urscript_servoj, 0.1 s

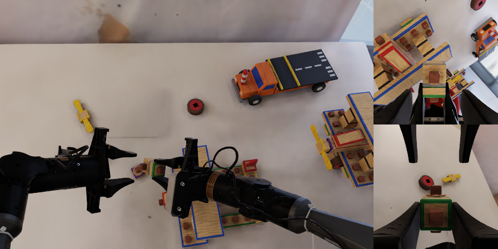R joints 56 94 -53 -42 -16 0, 254 105 193, 40 81 -42, 83 -13 55, 31. L joints 11 69 -47 -55 69 -38, 251 170 220, 32 -70 -64, 82 -13 55, 50. Camera 10 47 845, 48 0 -88, -1 -100 0
servoj([0.9718, 1.6462, -0.9311, -0.7365, -0.2767, 0.0077]) # right
rq_move(177) # right
servoj([0.1924, 1.2084, -0.8128, -0.9644, 1.2053, -0.6573]) # left
rq_move(127) # left

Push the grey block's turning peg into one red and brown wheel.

servoj([0.9703, 1.6369, -0.9266, -0.7453, -0.2803, 0.0162]) # right
rq_move(255) # right
